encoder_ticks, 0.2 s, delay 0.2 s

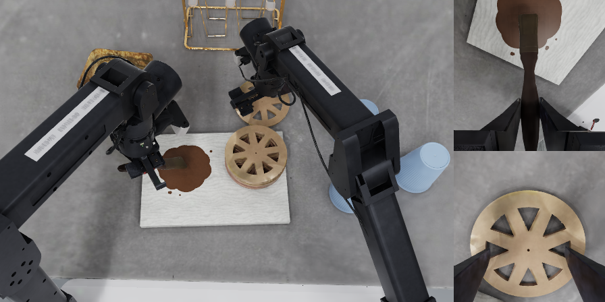R joints 27 147 132 -67 0 -3, 470 -62 16, 11 6 -99, 51 -86 0, 81. L joints -28 101 87 -83 -4 30, 267 173 137, -9 13 -99, -86 -51 1, 20. Camera 3 2 856, 38 2 -93, 2 -100 -1
2350,3719,3553,1291,2049,2011,81,1726,3198,3041,1106,1997,2393,20

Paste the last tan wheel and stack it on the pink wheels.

2349,3725,3559,1283,2050,2006,81,1726,3198,3041,1106,1997,2393,0
